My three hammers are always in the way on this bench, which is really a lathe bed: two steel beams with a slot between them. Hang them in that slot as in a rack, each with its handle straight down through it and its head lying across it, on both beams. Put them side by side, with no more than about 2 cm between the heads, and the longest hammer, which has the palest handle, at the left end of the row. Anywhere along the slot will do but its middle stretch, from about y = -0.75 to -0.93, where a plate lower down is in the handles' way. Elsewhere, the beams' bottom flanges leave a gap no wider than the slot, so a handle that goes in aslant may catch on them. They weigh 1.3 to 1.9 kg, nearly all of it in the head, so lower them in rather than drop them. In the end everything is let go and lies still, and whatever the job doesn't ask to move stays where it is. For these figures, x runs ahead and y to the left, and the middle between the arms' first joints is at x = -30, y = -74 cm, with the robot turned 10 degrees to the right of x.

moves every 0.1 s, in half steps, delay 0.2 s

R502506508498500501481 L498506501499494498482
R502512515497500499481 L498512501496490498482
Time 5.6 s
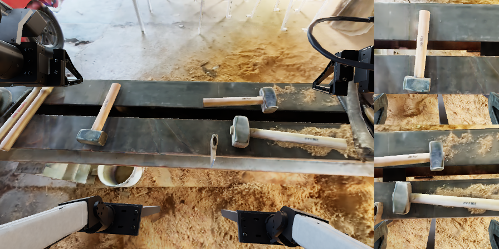C564 R577567300500588547600503494098 L429569308501590544600499499098

R506528531493498500490 L498528504492478493490
R507542544491498501500 L496540505490466490500
R507560556488496500500 L494548506486460487500
R506568563487496501500 L494550506486456487500
R506558554490496499500 L492540507490460490500
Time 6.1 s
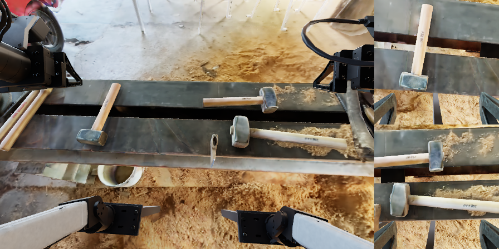C564 R578571304500590544600503495080 L428574308500591541600496509081

R506558554492496498500 L495536503492462493500
R504562551492496498500 L495534503493464495500
R502570556490496499500 L494536501492464493500
R501558546490496499500 L494528501493472495500
R501562541490496499500 L493528500494470497500
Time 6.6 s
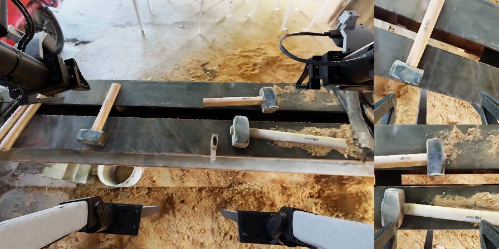C564 R579582313499593538600503496080 L428581308497594534595492529081

R499564538490496499500 L495530499494468497500
R496578541487496498500 L495538496491466496500
R497566534489496497500 L495528496492472498500
R495570531489496497500 L494532497492468498500
R495570528489496497500 L495538496492464498500
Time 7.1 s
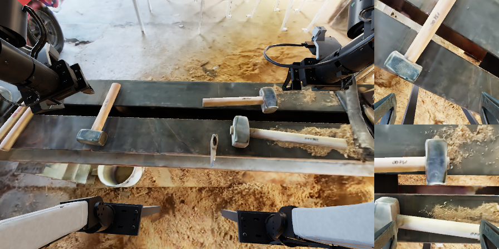C564 R579597322498595530600503499080 L427588308495596529587490548081

R497570527490498499500 L496540493490464499500
R495576524487498498500 L494548490488458500500
R493574520487498498500 L491550489489450502500
R493560516490498499500 L491558484489444502500
R493552511493498500500 L490560483489442502500
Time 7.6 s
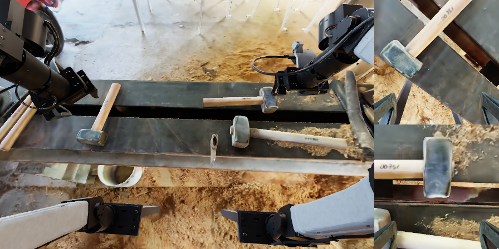C564 R579610327498597524600501501080 L427595308491597523576492565081

R496534505495500499500 L489558481490440503500
R496520500 L486556480491438505500
R496514498 L487554477493440508500
R495512496 L486548476494444510500
R496512493494500501500 L488538479494454510500
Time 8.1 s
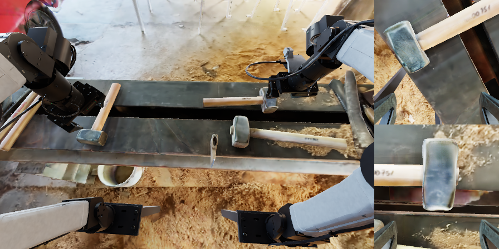C564 R578616329499598522600500502080 L426607305486598513550496586081

R496514493494500501500 L489530481494460510500
R496512493494500501500 L489526481494468510500
R496510493494500501500 L490524478493472508500
R496506493 L490520478493476508500
R499502494 L491518480493478508500
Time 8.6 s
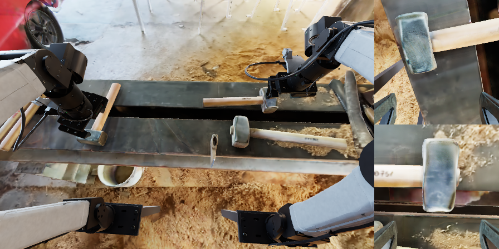C564 R578617330499598521600500502080 L426613303480598508527498596081

L491520477493480508500
L491520477492480507500
L491516477492484507500
L492508482492490507500
L493506483492494507500
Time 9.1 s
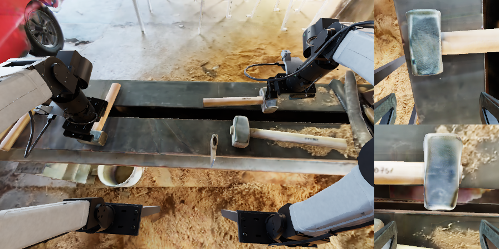C564 R577617329499598519600501502080 L425617301477597505515498599081

L493504483491496505500
L494504482491498505500
L494504482490498506500
L494504482491500505500
L498504485492500502500
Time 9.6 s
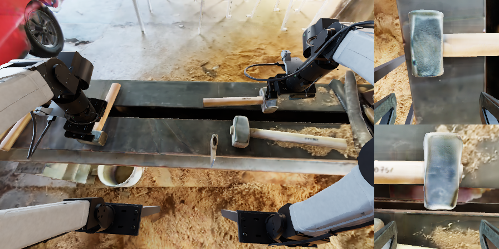C564 R577617328499598519600501502080 L425617301476597505512498599081

L497500488
L499498494
hold
hold
hold
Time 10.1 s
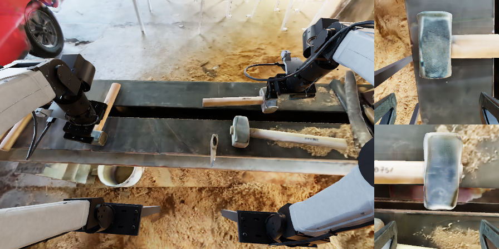C564 R577617328499598519600501502080 L424618299475597501512502599081

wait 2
R503528505 L497526502
R505556509500504500500 L492554502
R504584511 L489582502
R505600513500506500500 L483592507
R506590518504506500500 L482582517507502500500
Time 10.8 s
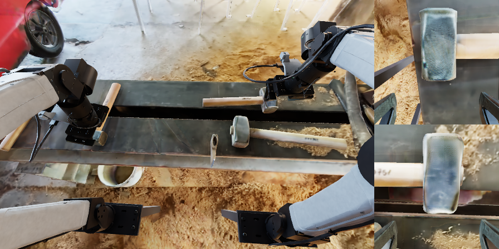C564 R577621329499598519600501502080 L424622297475597499512504599081

R506566522506504499500 L483562523512502500500
R503550526508504498500 L485548527512504500500
R503528521508502498490 L473528525512502500490
R503518512506502499490 L460516523510502501490
R503510505503502501460 L467508519507502500460
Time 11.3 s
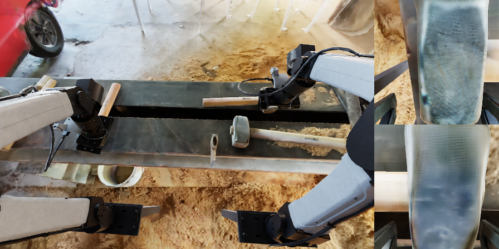C564 R578636330499598518600501500078 L421636296475597498512505599079

R501508502503502501460 L482506513504504500460
R499510498500502500460 L489504509504502502460
R497510499501500502460 L489504504501500502460
R499488519512500500460 L482494513506500506460
R501464541523500500460 L475484524510500510460
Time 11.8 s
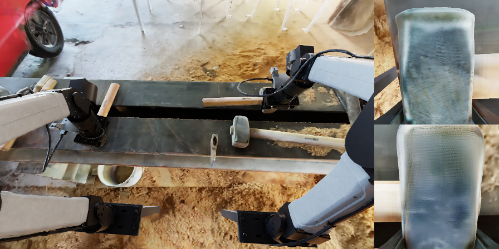C564 R579637332501598519600500499049 L418637298475597501513502599047

R501452555530500499490 L473478529514498513490
R503426570538500499490 L468466537519498517490
R503402586547500498490 L463452544523496519490
R505376601557500499490 L457440550525496523490
R505376601556500498490 L457440550525496523490
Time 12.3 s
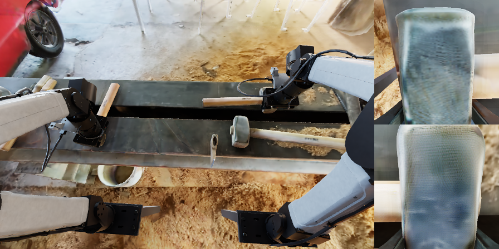C564 R579637332501598520600500499049 L418637299475597501513502599048

R506378598556498498490 L460440551525496523490
R505378596555498499490 L463440551525496523490
R506378594555498499490 L463440551525496523490
R504380595555498499490 L463440551525496523490
R503380593555498499490 L463440551526496522490
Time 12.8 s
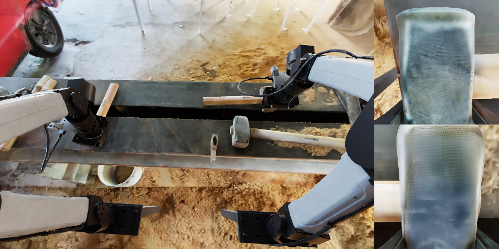C564 R579637332501598521600499499049 L417637299475597501513502599048

R504380590552498498490 L463444549525496523490
R502384584548498500490 L467452542524496521490
R503390574545498497490 L474462531519498517490
R502386556537498497490 L481452520513498511490
R503394533529500497490 L489442509506498506490
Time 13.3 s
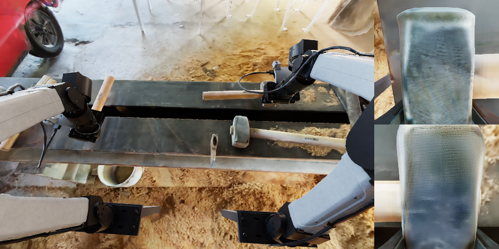C564 R579632338500596529600500499049 L414632303470595507512497599048

R508404502512500497490 L498418504502502503490
R513416474 L502400499500504504490
R523438443488500500490 L510408497498512504490
R537454423483502498490 L516424495492518502490
R539468424482502497490 L519452493488522503490
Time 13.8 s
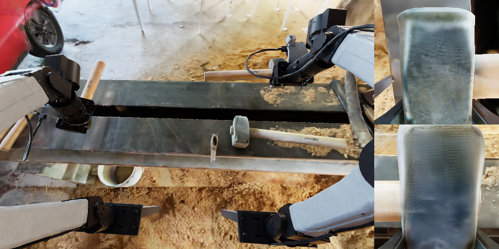C564 R579612342501590543600499499049 L412618306466593513512491599048

R540484421479500496490 L529476497484528500490
R536496419479498496490 L533488504485532502490
R538502414477496497490 L533492513487534501490
R529508426480496498490 L526494517489528502490
R523516420477496500490 L531494526489534502490
